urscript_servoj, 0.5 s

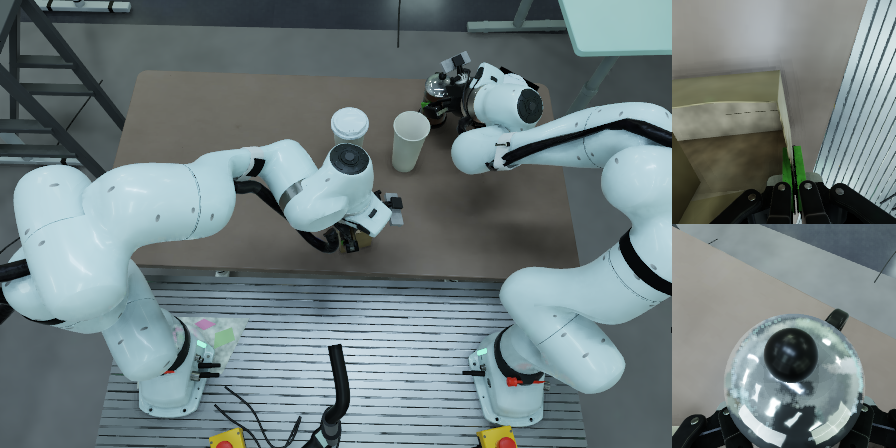R joints -54 25 63 -137 -18 190 -15, 632 -231 93, 60 42 -68, 58 -82 1, 73. L joints -56 -8 -5 -139 -2 131 20, 228 -3 82, 0 0 -100, -97 -23 0, 4. Camera -249 10 1164, 43 1 -90, 3 -100 0
servoj([-0.9388, 0.4404, 1.1081, -2.3960, -0.3067, 3.3113, -0.2643]) # right
rq_move(48) # right
servoj([-0.9848, -0.1462, -0.0868, -2.4183, -0.0294, 2.2862, 0.3446]) # left
rq_move(242) # left

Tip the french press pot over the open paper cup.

servoj([-0.8610, 0.4626, 1.0306, -2.4002, -0.2963, 3.3604, -0.2803]) # right
rq_move(97) # right
servoj([-0.9973, -0.1889, -0.0735, -2.4605, -0.0328, 2.2823, 0.4871]) # left
rq_move(249) # left
